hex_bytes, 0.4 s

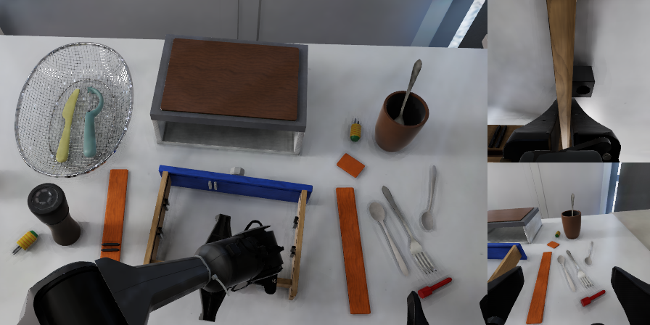R 303 694 167, -1 25 97, 100 9 -1, 100. L -50 839 254, -39 90 17, -14 13 -98, 9. Camera 861, 2 87 48, 100 -3 0

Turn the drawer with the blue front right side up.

80080080080080080000076F7E76D48A888B7A5FFF
